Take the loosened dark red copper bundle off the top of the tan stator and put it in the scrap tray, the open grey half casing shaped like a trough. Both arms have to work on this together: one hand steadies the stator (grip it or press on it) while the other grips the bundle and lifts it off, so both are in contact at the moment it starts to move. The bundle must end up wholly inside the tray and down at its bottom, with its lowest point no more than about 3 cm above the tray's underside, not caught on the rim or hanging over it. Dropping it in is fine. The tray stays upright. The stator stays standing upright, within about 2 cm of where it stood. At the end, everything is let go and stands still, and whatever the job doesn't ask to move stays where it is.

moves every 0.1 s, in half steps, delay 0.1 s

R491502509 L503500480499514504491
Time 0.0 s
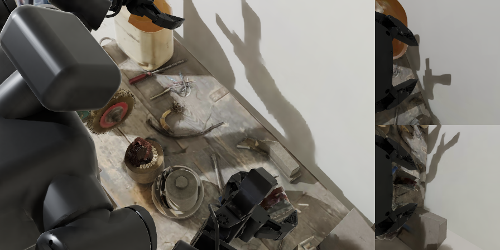C560 R547733343560558555567500426103e462717250 L496735474578558524529501404103e403728402

R483504516498498502500 L505502458500528510491
R471506528 L504504452502532512484
R468504535499496504500e524504504 L504506450502534512488
R457508544497494506500e529506507 L504504448502536512484
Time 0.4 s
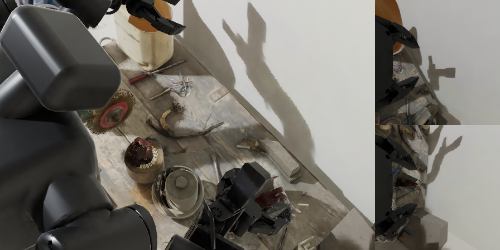C560 R543735347559560554568500426103e462719252 L498735466577563509511502401090e398726409

R461510542495496503500 L504506450502536514489
R449512553497494506494 L504504450502536514485
R444510556497494506494e514518537 L504502450502534512489
R446508556499494506493e519516533 L502504452502534512484
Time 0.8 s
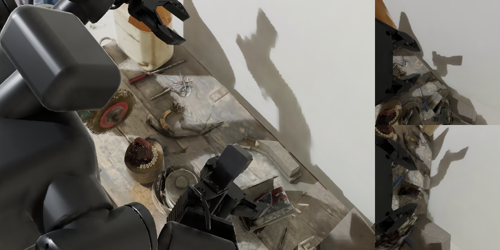C560 R534737356555564554570500428101e465722258 L499736454571570490484502401073e394721418

R449512553497494506495 L500508449502536512489
R445512554497494506500 L497512453502536512484
R444510558499494506500e507514542 L495514453500534512489
R447512554497494506500e514512537 L491518454500534512484
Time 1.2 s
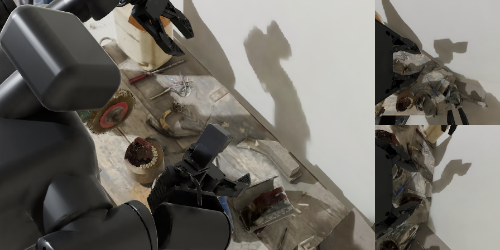C560 R523740366551567554572501430095e466725267 L498738443560575473459499409056e393716426

R445514552495492505500 L487520453502536512489
R445512554497494506494 L485522457502534512485e495466542
R443514554497494506494e504508539 L484522459502534512489e499464544
R443518550497494508493e516506527 L481526469504534513484
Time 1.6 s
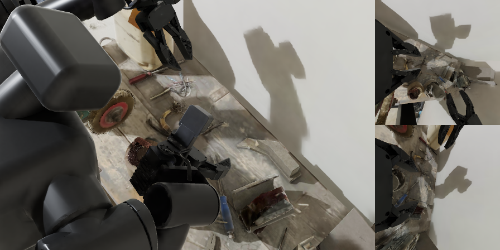C560 R512743376547571553574501433093e466728276 L496742433544580459437495422039e393711433

R444520546495492505500 L481526465502536512489
R442524543495492505495 L480528462500536512485
R441526541497494508500 L478530462500534512489e513468534
R441530537494494509494e518502517 L473534463500534514485e513464534
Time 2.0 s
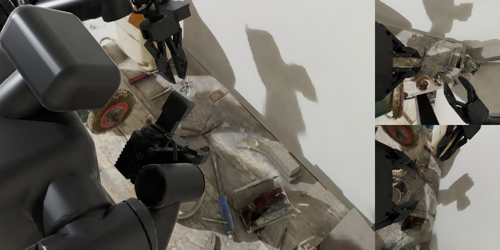C560 R501748385541574552577502436086e467729282 L492748424525583450420489442022e395707438

R440532533492492509495e526502516 L470536471504534513489
R447536528493490505493 L473536465502534512484
R443538527495492507495 L472538463502536512489
R442540523492492509494 L474536461500536512500e529482519
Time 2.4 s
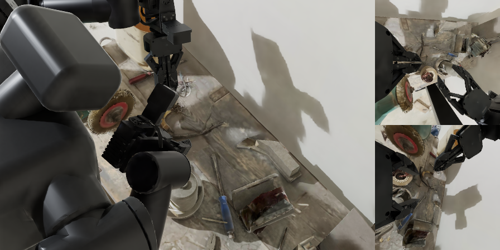C560 R490755391534579551580504440079e468729285 L485756417504585447409481464002e398703442

R440542519492492509500e506500513 L474536461500534512500e533480522
R447540516495494507494e513500508 L476532474504530511500
R458536511493494505495 L479526476503526509500
R466528511495494505500 L486522475499522506500
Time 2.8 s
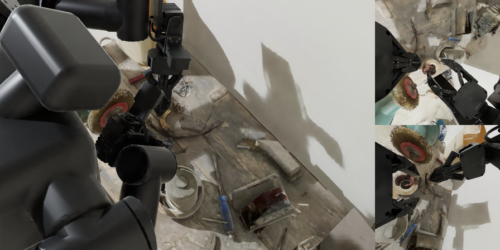C560 R479763395527583548582506443073e468729287 L479763409484585449405474486000e404701445

R480514509 L494512487499512504500e520480515
R485510506498498502500 L496510489499510504500e519474519
R483512507e517500505 L492510499504512503500
R483512505498498502500e522500503 L493510493502510502500
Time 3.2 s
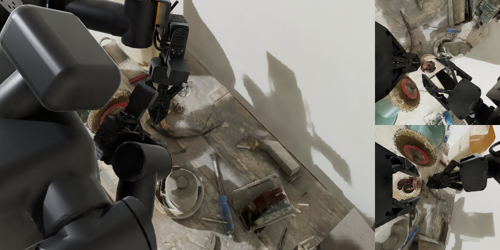C560 R474767396524585547583508444071e467729289 L477766405476584451405470496000e408699446

R489512502 L493508491501508504500
R489510504500498502500 L495508491500508502500e518482511
R489508504 L497508491500508502500e518478515
R491508503498498502500 L495506503504506503500
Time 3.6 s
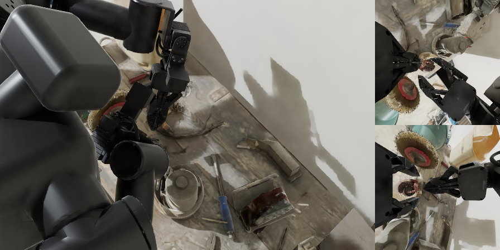C560 R471769397522585547583508446071e470729290 L475768403471583452405468502000e410698447

R489508502e517500507 L498504498502506502500
R491506505e521500505 L497504493500506502500
R500504502 L501502496e509488508
Le507486509
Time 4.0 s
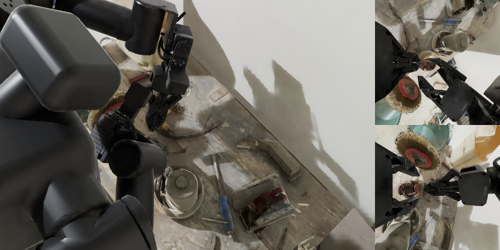C560 R469770398521586546584508446071e472729290 L475769402468583453406467506000e412697447

L501500506
hold
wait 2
R502504500 L500506502
R503508505496500497500 L500510500
